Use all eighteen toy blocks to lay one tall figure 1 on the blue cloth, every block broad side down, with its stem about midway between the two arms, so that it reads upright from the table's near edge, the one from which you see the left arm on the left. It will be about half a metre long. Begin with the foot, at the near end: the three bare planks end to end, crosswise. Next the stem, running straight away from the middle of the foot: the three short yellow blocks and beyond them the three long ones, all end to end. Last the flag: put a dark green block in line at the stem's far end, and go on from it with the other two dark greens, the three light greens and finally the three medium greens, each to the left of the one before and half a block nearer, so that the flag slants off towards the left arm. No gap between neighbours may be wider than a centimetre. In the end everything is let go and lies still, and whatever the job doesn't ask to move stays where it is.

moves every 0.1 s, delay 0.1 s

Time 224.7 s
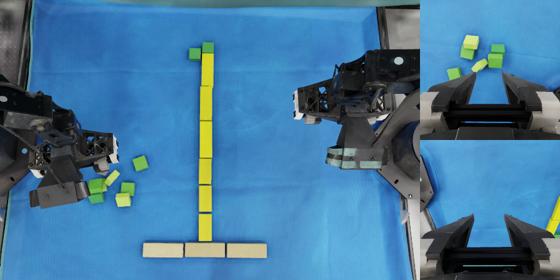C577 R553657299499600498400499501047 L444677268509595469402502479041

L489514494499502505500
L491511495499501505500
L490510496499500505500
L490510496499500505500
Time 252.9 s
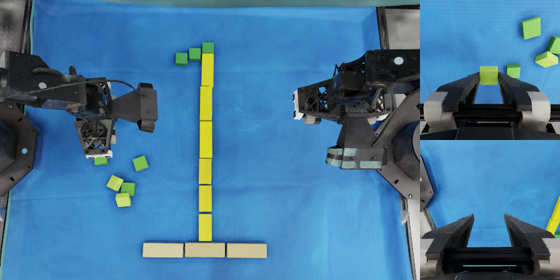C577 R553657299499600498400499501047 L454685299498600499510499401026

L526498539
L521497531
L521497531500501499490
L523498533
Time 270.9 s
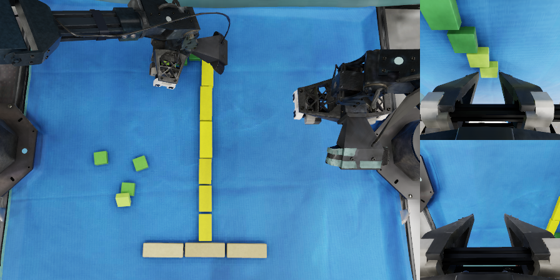C577 R553657299499600498400499501047 L475697338462592500502501400045

L496504500
L496505500
L497503500
L497503500
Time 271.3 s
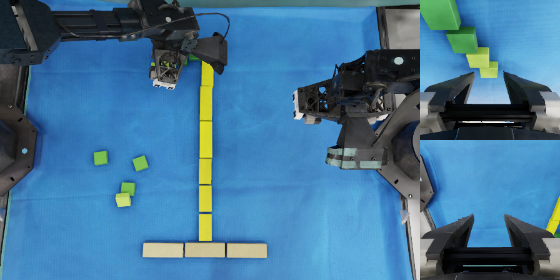C577 R553657299499600498400499501047 L474697338462592500502501400047

L500490498
L503476497
L503471485501507501500
L504470473503514500500
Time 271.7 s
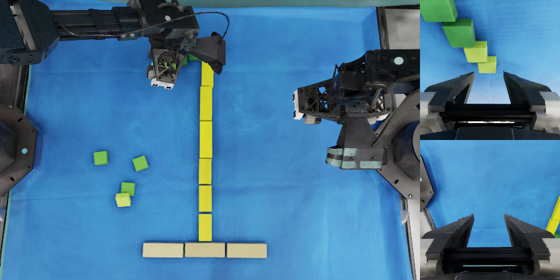C577 R553657299499600498400499501047 L473693337459591499502500400047

L504479471502515500500
L500488466502516501494
L495493465502517502494
L496494470502515502500
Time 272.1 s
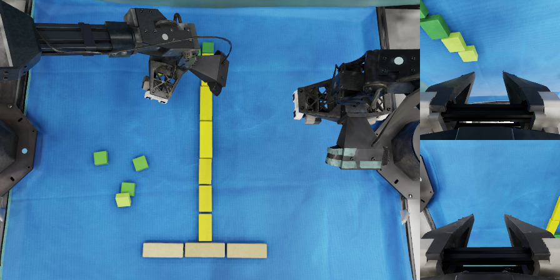C577 R553657299499600498400499501047 L472688326459591509483502401042

L497494466502517501500
L495496464502518502500
L495496469502515501500
L495497466502517502500
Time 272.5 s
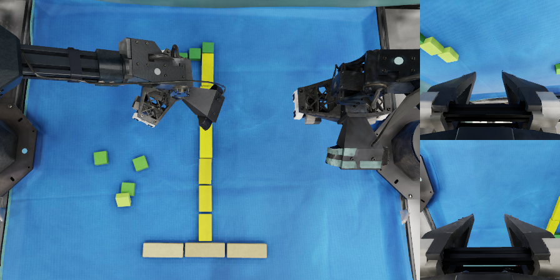C577 R553657299499600498400499501047 L471687313460590519464504407041

L495497464502518502500
L496497469502515502500
L496497466502517502500
L494497465503518502500
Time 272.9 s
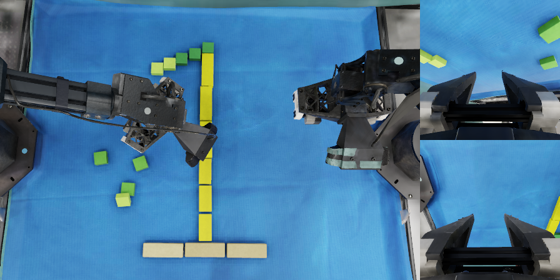C577 R553657299499600498400499501047 L468686302462588528448505415041

L495497469502516502500
L495497466502517502500
L493498465502517503500
L494498470502515502500
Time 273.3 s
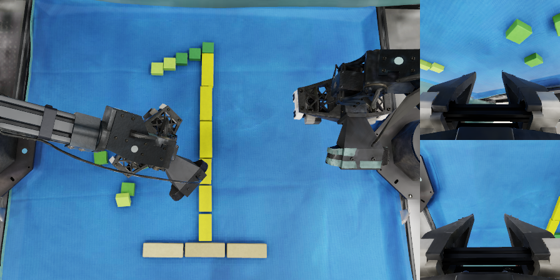C577 R553657299499600498400499501047 L466685290467587537432505427041

L494498467502516503500
L493497464503518503500
L494498469503515503500
L493497466502517502500
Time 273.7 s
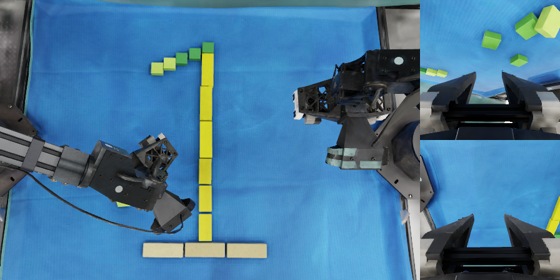C577 R553657299499600498400499501047 L463684278472585545419505441041

L493498465502518503500
L494498470502515502500
L494498466503516502500
L495498464503518503500
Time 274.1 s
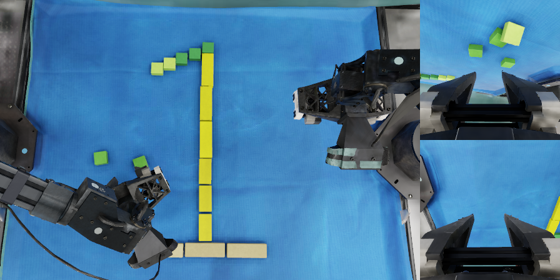C577 R553657299499600498400499501047 L461683267479583551410504456041

L496498468503516503500
L497502467502515502500
L497505470503514502500
L497506472503513502500
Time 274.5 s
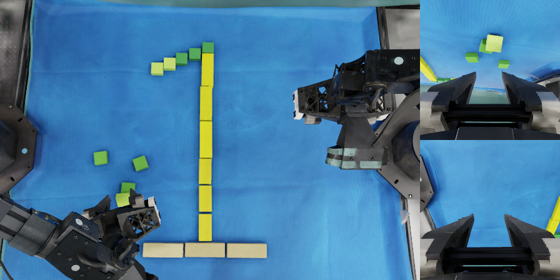C577 R553657299499600498400499501047 L458682257487582556404503473041

L497506476502511502500
L499510487502508502500
L500513496502505502500
L500514500501504501500
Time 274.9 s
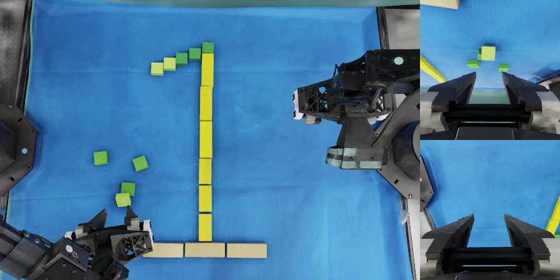C577 R553657299499600498400499501047 L457684251492581558401502483041

L499515503502503502500
L498515503502503502500
L497514504502503502500
L497514503502503502500
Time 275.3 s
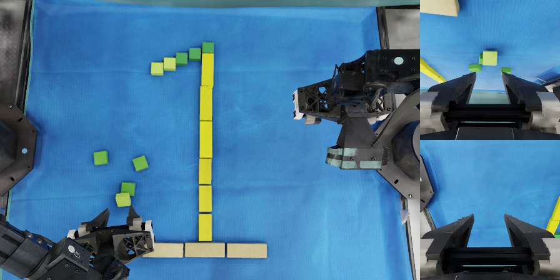C577 R553657299499600498400499501047 L457687252494582557401503485041

L497513503502503502500
L497511502502502502500
L497509502503501503500
L498507502502501502500
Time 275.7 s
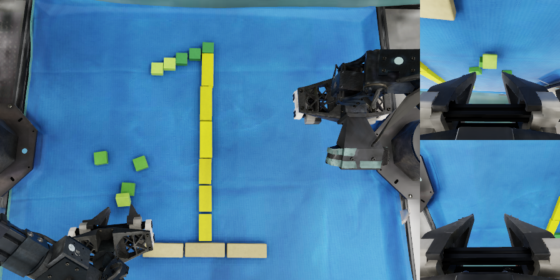C577 R553657299499600498400499501047 L457689253494582558401502487041

L498506501502501502500
L498506501502501502500
L498506501502501502500
L498504501
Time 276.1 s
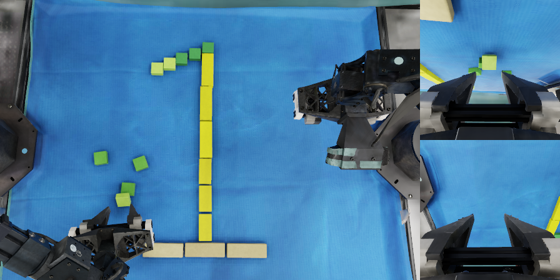C577 R553657299499600498400499501047 L456690253494581558401502487041

L499502501
hold
hold
hold
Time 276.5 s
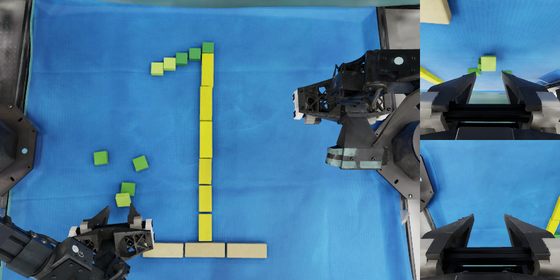C577 R553657299499600498400499501047 L456690253493580559401501487041

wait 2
L500505503501501500504
L500510507503501500500
L500509507
L500509507
L500508507
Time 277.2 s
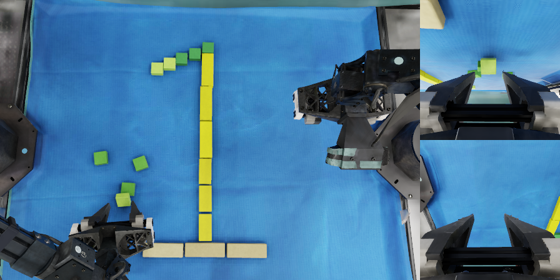C577 R553657299499600498400499501047 L456693255494579561401500490045

L500508507
L501508507
L501506507
L501506507
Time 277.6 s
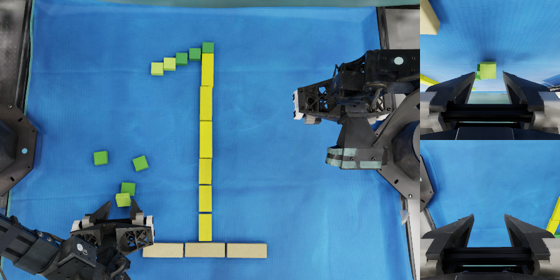C577 R553657299499600498400499501047 L456695257494579561400500490045

L501507507
L501506506
L501503504
L500501503
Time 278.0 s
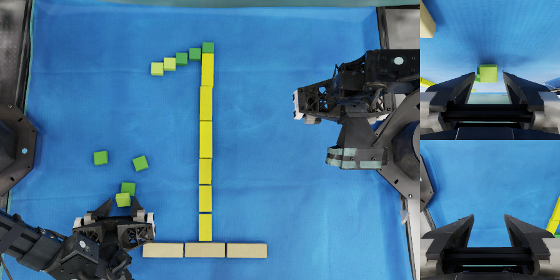C577 R553657299499600498400499501047 L456697258494579561400500490045

L500501503
L501501503
L500501503
L500501502
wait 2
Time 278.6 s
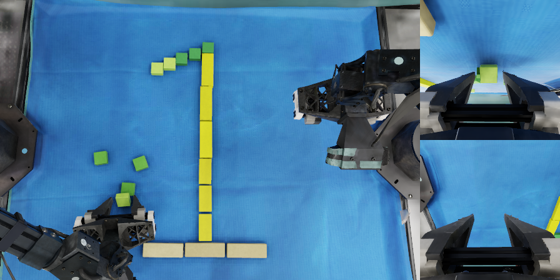C577 R553657299499600498400499501047 L456697258494579561401501489045

hold
L500500500500500500469
L500500500500500500469
L500500500500500500481
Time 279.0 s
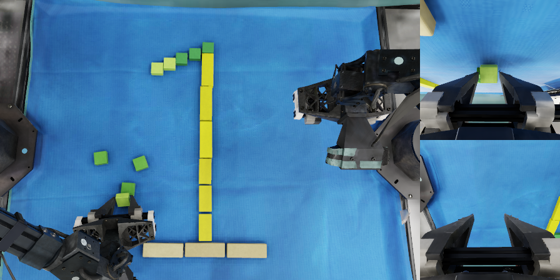C577 R553657299499600498400499501047 L456697258494579561401501489026

L500500500500500500488
L500500500500500500488
L500500500500500500488
L500487501
L500475501
L501470510496495496490
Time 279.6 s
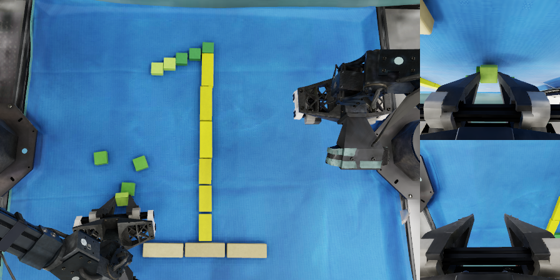C577 R553657299499600498400499501047 L455695259493578562401500488026

L502470519493488493490
L503479529491484491490
L502486534490482490490
L502492535490482489490
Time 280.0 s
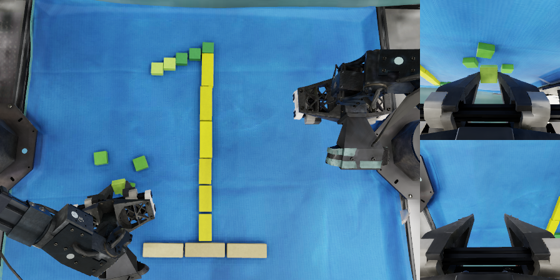C577 R553657299499600498400499501047 L456688268490583554404507472026

L502494534490482489490
L502496534490482489490
L502496534491481489490
L502496534491481489490
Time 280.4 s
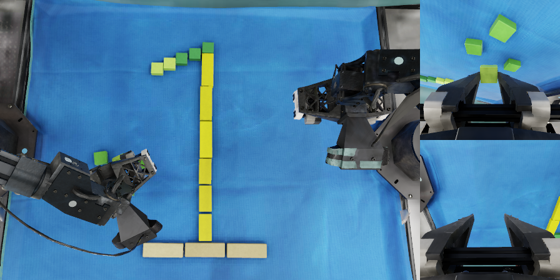C577 R553657299499600498400499501047 L458687280489590542414513450026

L502497534491482489490
L503497534490482488490
L503497534490481488490
L503496534491482489490
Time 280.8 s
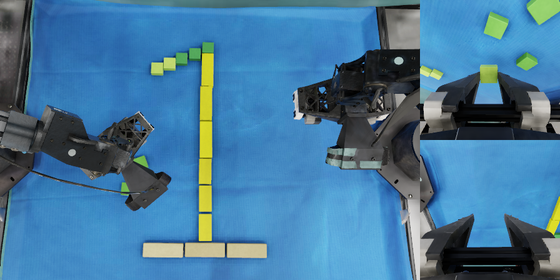C577 R553657299499600498400499501047 L459686293492595530431516430026

L503496534491483489490
L504497534491483489490
L504497534491482489490
L504497534491482489490
